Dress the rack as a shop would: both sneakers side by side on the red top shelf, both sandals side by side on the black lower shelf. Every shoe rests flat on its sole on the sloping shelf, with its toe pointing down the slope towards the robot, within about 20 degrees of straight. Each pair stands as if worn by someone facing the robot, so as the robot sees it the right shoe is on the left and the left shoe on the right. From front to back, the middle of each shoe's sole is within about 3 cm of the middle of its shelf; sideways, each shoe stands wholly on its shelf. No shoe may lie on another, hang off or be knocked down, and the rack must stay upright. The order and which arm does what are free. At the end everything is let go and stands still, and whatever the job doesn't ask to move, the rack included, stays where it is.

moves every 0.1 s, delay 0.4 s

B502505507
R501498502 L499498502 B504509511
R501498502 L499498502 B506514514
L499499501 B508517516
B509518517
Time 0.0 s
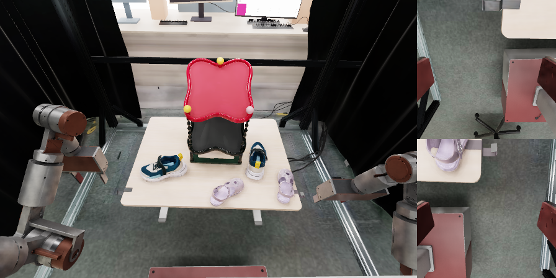C546 R608667332500597526600500499084e625653261 L396664350498600498600502498084e388641291 E500547

B509518518
B509518518
B509518519
B510519519
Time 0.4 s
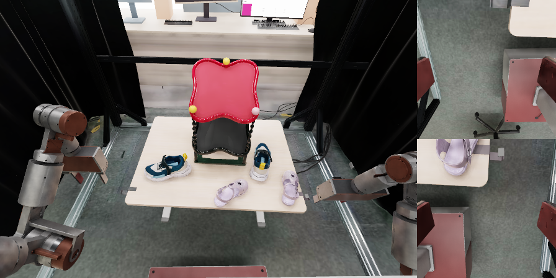C546 R605662333500597525600500501084e624649262 L393660348498600498600502500084e386636289 E500547

B510519519
B510519518
B510519518
B509518518
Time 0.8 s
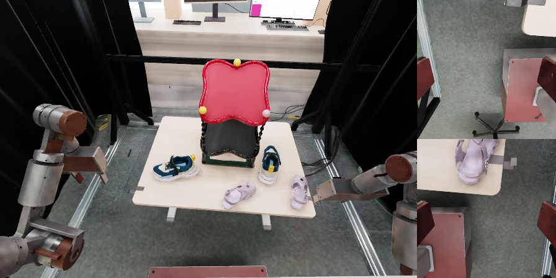C546 R604665334500597526600500500084e622651263 L391662350498600498600502499084e385639291 E500547

B509518519
B509518519
B510518519
B510518519
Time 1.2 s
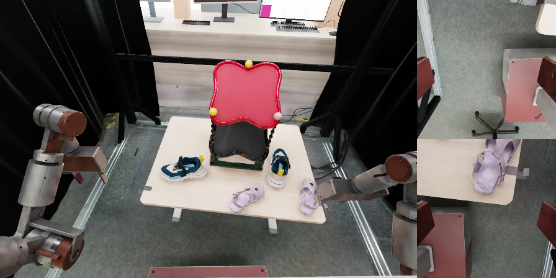C546 R608659335500597526600500500084e626645264 L396656352498600498600502499084e389633294 E500547

B510519518
B510519518
B509519518
B509518518
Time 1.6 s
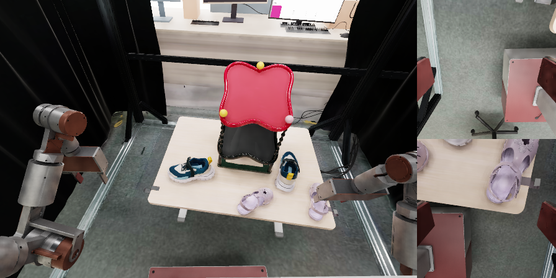C545 R606662336500597526600500501084e625648266 L394660351498600498600502500084e388636292 E500547

B509518519
B509518519
B510518519
B510518519
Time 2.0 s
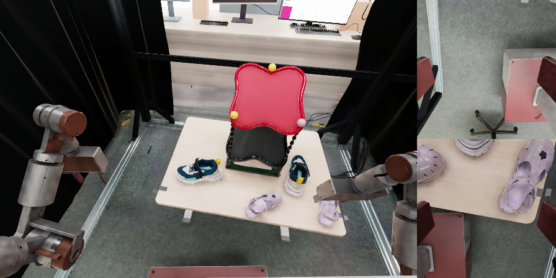C546 R607666335500597526600500501084e625653264 L394664350498600498600502499084e388640291 E500547

B510518518
B510518518
B510518518
B510518518
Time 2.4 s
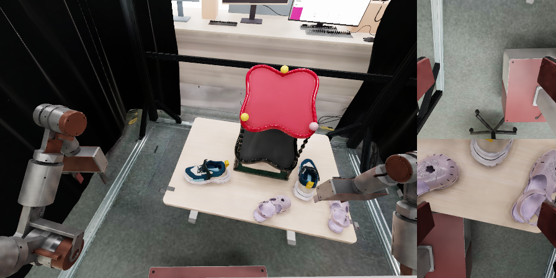C546 R606662336500597526600500501084e624648265 L393659351498600498600502500084e387636292 E500547

B509518519
B509519519
B509519519
B510519518
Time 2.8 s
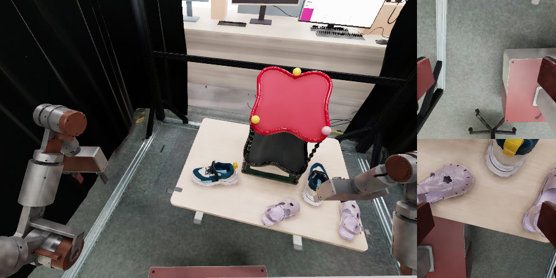C546 R603664329500597526600500501084e621650258 L390661344498600498600502500084e384638285 E500547

B510518518
B510518518
B510518518
B510518519
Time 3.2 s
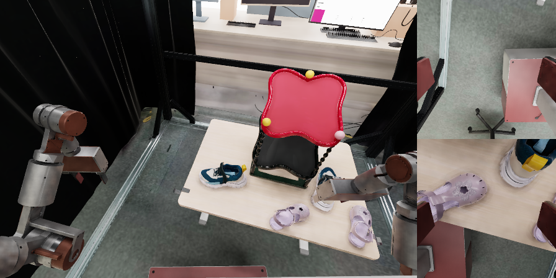C546 R606663334500597526600500501084e625649263 L393660349498600498600502500084e387637290 E500547

B510518519
B507514514
B505509509
B503505505
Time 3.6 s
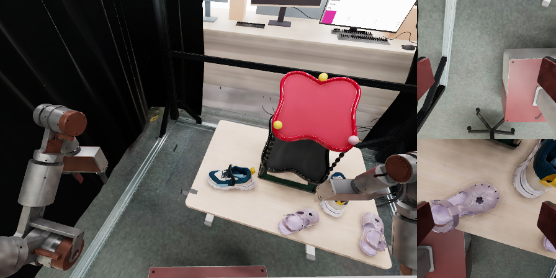C546 R603662339500597526600500501084e621648268 L390659353498600498600502500084e384636295 E500547

hold
hold
hold
hold
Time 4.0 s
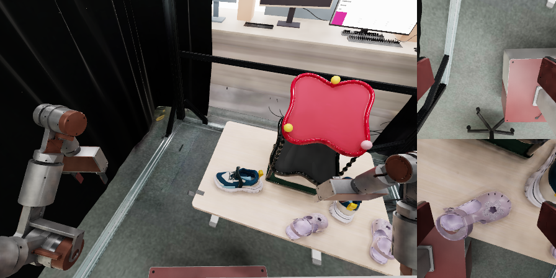C546 R607664336499597526600500502084e626650265 L394661349498600498600502500084e388638291 E500547

R506502499499502500500
R512503498497503501500
R527506496493507502500
R540508495491510502500
R550510494489513502500
R556512493487515502500
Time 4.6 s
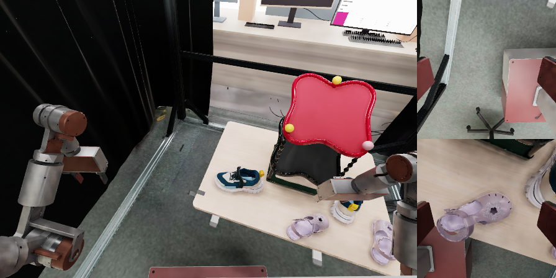C546 R608664336499597525600501500084e627650265 L394661350498600498600502500084e388638291 E500547

R558512493487515501500e530485506
R558512493487516500500e531484507
R557514493486516499500
R556517494486515499500
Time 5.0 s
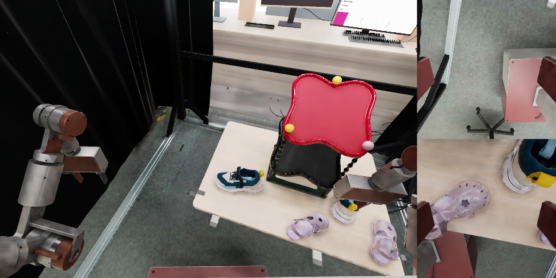C546 R626668334499599510599502484084e634647266 L394661350498600498600502500084e388638291 E500547

R552521495487515497500
R549525495487515495500
R540524497489513495500
R532520498491511496500
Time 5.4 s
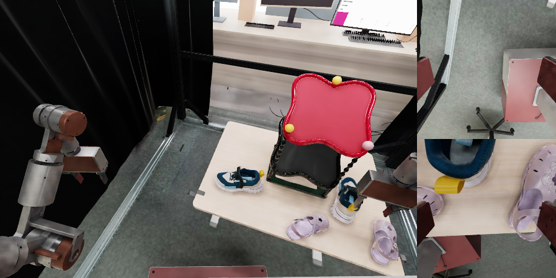C546 R650675331500599489592496462084e644641270 L394661350498600498600502500084e388638291 E500547

R520513499494507498500
R512507500496504498500
R506503500
hold
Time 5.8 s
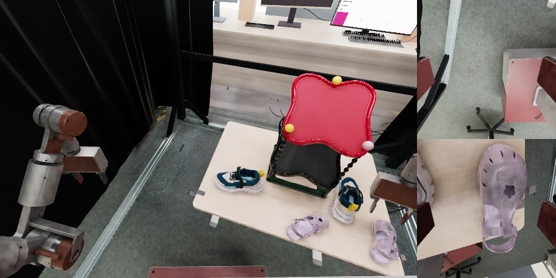C546 R669685330502596472582482446084e649636275 L394661350498600498600502500084e388638291 E500547

hold
hold
hold
R501505499
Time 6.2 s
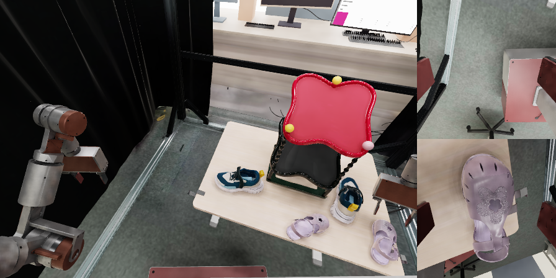C546 R673688329503594467579478443084e650634278 L394661350498600498600502500084e388638291 E500547

R503510498
R504520495501499501500
R505528492
R503526491
R501522492
R500515494
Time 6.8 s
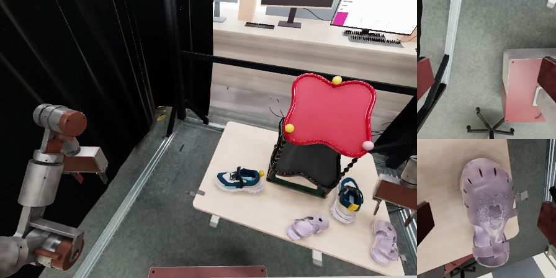C546 R674691329503595468579478442084e650634278 L394661350498600498600502500084e388638291 E500547

R500510496
R499505499500500500460
R499502500500500500460
R500501500500500500460
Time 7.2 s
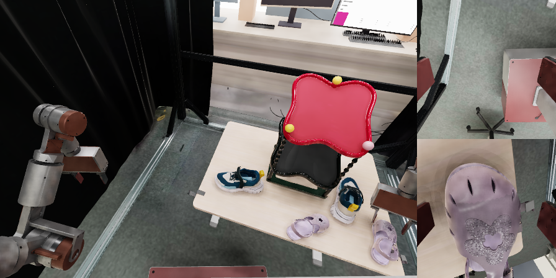C546 R676700326503595468579478442084e650636273 L394661350498600498600502500084e388638291 E500547

R500500500500500500460
R500500500500500500460
hold
R499492500
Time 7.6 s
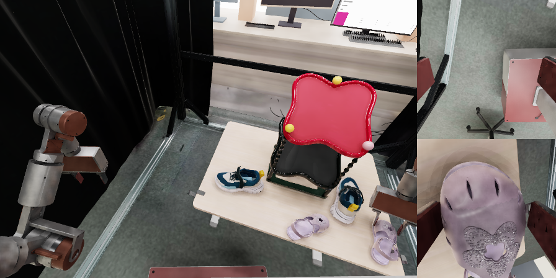C546 R676702325503595468579478443068e650637273 L394661350498600498600502500084e388638291 E500547

R498485500500499500490
R488471502503491503490
R478460504505485505490
R468457506508478506490
R460457507510473508490
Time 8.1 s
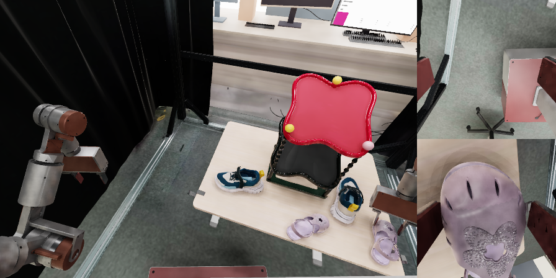C546 R675701325503595468579478443068e650637272 L394661350498600498600502500084e388638291 E500547

R455461507510470507490
R453465509510468506490
R451472511510467504490
R448476512511467503490
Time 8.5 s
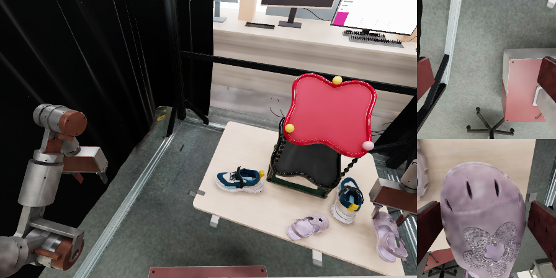C546 R664684328502597478593490464068e650638270 L394661350498600498600502500084e388638291 E500547

R447482513511466501490
R446487515510465500490
R447490516510464498490
R447492517511464497490e496500509
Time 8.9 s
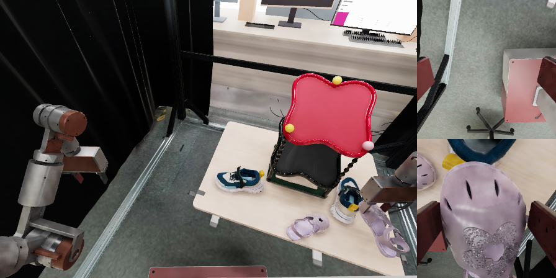C546 R645671331501600493599500511068e649639269 L394661350498600498600502500084e388638291 E500547

R449495518510463496490
R452496519510462494490
R457498521511462492490
R461500522511461491490
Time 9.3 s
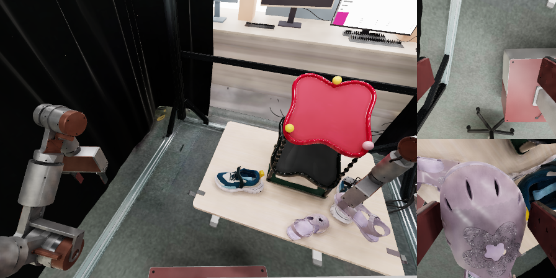C546 R622666336501600509580494560068e645640271 L394661350498600498600502500084e388638291 E500547

R468502523510461489490
R472503524510461487490
R480503526511461485490
R487504527511461484490
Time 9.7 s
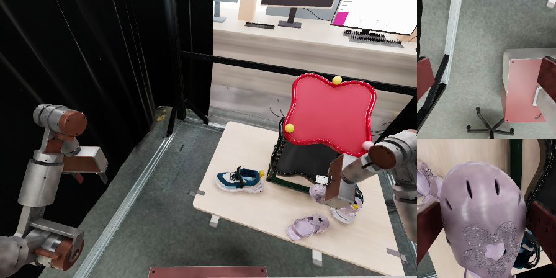C546 R602665344500597525533476591068e645639276 L394661350498600498600502500084e388638291 E500547

R494505529511462482490
R498506530511464480490
R502506530511465478490
R504506530511466478490
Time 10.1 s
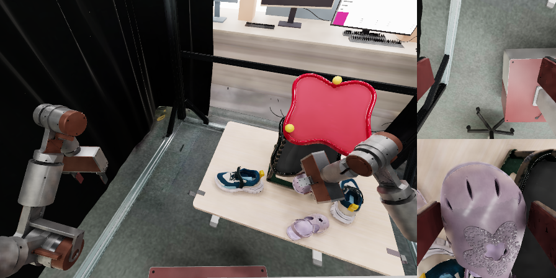C546 R591666354499592540470461587068e648636280 L394661350498600498600502500084e388638291 E500547

R505505526509471480490
R505504522508477483490
R503502515505485488490
R503501509503491493490
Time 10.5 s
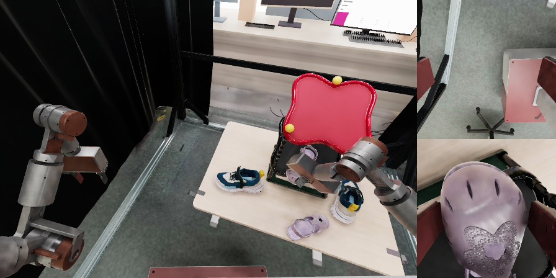C546 R589669367499584555419467549067e655630282 L394661350498600498600502500084e388638291 E500547

R501500504502496497490
hold
hold
hold
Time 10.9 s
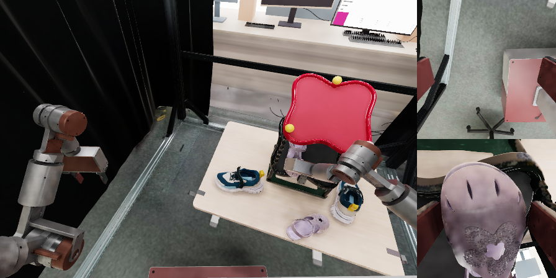C546 R591671375498578562403482519067e660626283 L394661350498600498600502500084e388638291 E500547

hold
R502498505
R504496510
R507494517
R509493523501500500490
R507497521
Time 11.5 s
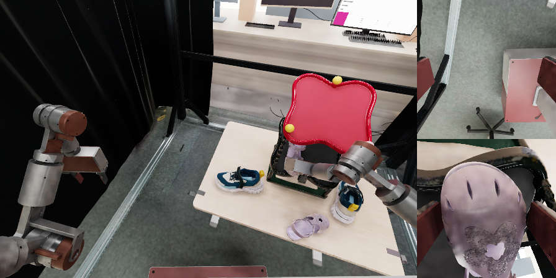C546 R591671376498577563403484517067e660625283 L394661350498600498600502500084e388638291 E500547

R505501517
R503503510
R501504505
R500503503
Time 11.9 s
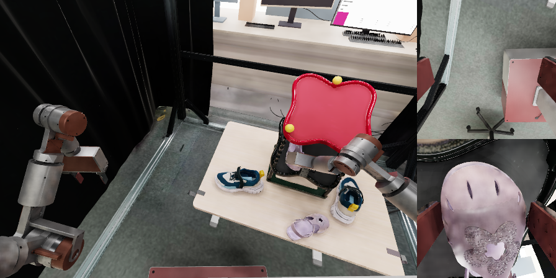C546 R594669383499577564403484517067e660624286 L394661350498600498600502500084e388638291 E500547

R500501502
R500501501500500500514
R501501500500500500513
R501501500500500500509
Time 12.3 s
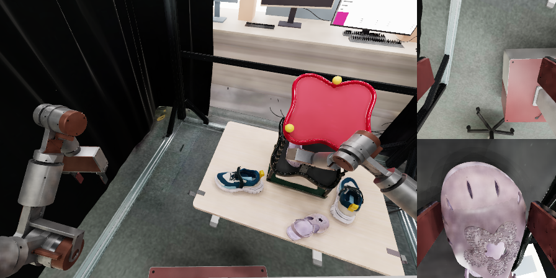C546 R596670387499577564403484517067e660623287 L394661350498600498600502500084e388638291 E500547

hold
hold
hold
R500497494
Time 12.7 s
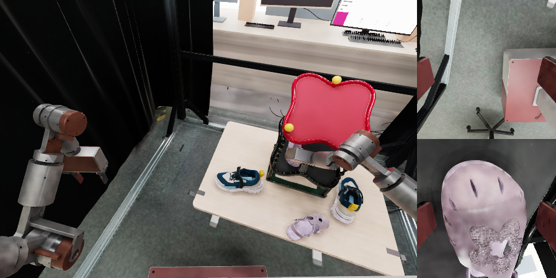C546 R595670388498576564403483517080e659623287 L394661350498600498600502500084e388638291 E500547

R499494488
R504496473496503506500
R507499460493506512500
R515508454488510517500
R521515453484513520500
R524518454482516520500
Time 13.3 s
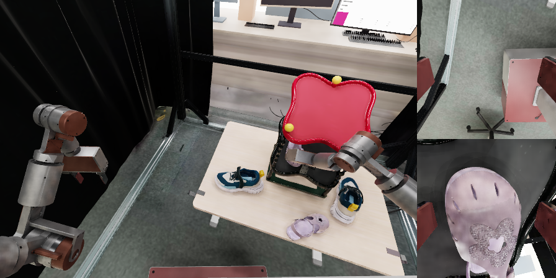C546 R595669384497577564403482517080e661623285 L394661350498600498600502500084e388638291 E500547

R523519454481516519500
R523519455479517518500
R523518455479518517500
R522518456479517516500
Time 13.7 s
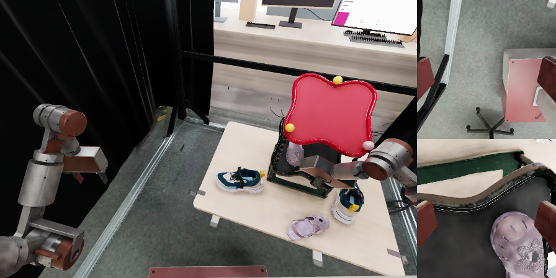C546 R601672365486586549414464537080e670622272 L394661350498600498600502500084e388638291 E500547

R523519456478517515500
R519516464481514511500
R515512470484512508500
R510508480490508506500
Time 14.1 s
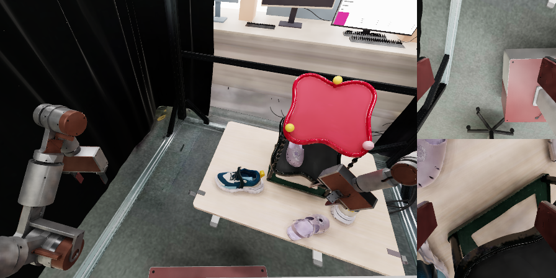C546 R611680346472592526438461568080e677619260 L394661350498600498600502500084e388638291 E500547

R506505488494504503500
R503502495497502501500
hold
hold
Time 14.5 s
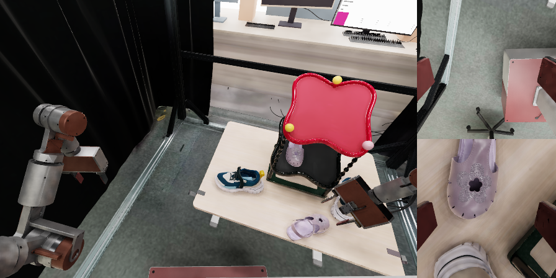C546 R618686333461592509458474587080e681617252 L394661350498600498600502500084e388638291 E500547

hold
R498506500
R496511500
R491522501499499500500
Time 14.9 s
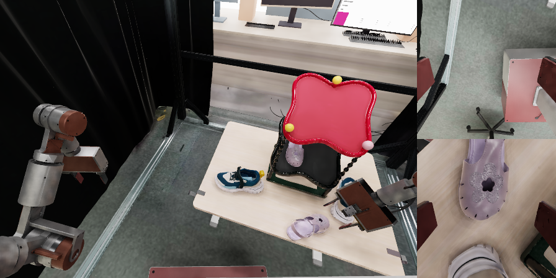C546 R620687331460592506461477589080e681617251 L394661350498600498600502500084e388638291 E500547

R487532501
R486530501
R489525501
R492516501
R494510500
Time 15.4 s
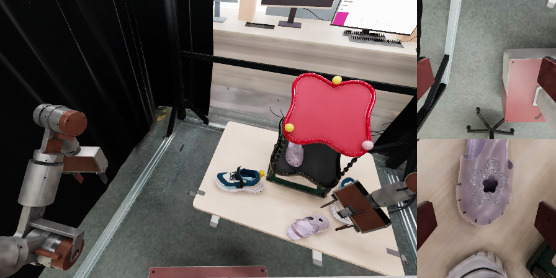C546 R618693331460592506461478589080e679619251 L394661350498600498600502500084e388638291 E500547

R497505501500500501460
R499503500500500501460
R500501500500500500460
R500500500500500500460
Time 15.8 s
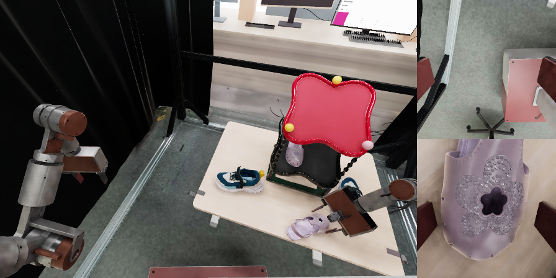C546 R614702331460592505461478589080e675624252 L394661350498600498600502500084e388638291 E500547

R500500500500500500460
hold
R500493500500502499490
R500486501500504499490
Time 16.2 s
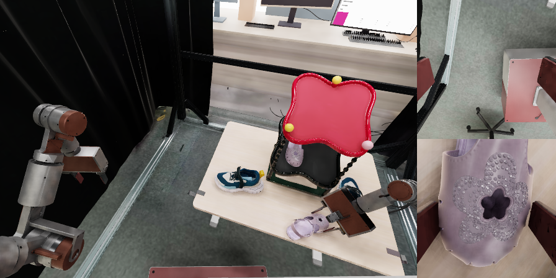C546 R613703332460591505461478589070e674625252 L394661350498600498600502500084e388638291 E500547

R502477503499516497490
R503470506498527495490
R504469507500532495490
R504470509501536495490
R504472509502537497490
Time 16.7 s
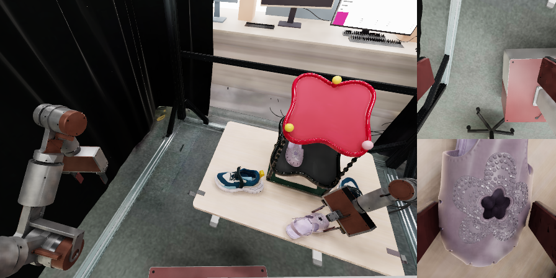C546 R613700332461592507468479592070e675624252 L394661350498600498600502500084e388638291 E500547

R504472509504537499490
R504474509505538500490
R503476510506538501490
R503479512507537503490
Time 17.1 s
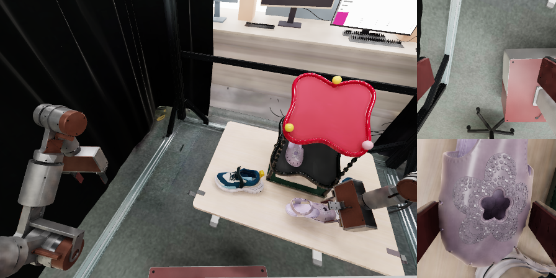C546 R615687335476594523517481597070e677622250 L394661350498600498600502500084e388638291 E500547

R502481514508537504490
R501486518509537503490
R500491521509536503490
R497496527511535503490
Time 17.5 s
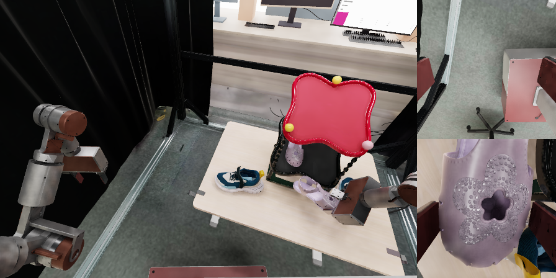C546 R617676340493592539568475569070e672627250 L394661350498600498600502500084e388638291 E500547

R494497533512534502490e443532526
R491499535513532501490e440528527
R490500537515531500490
R490501533514524500490
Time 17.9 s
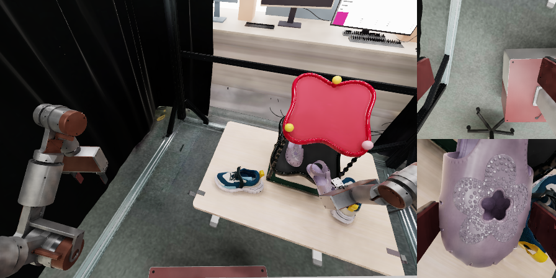C546 R618672347514586549595474519070e658637256 L394661350498600498600502500084e388638291 E500547

R491500528512519500490
R495500518508513500490
R495499511506507500490
R498500505503503500490
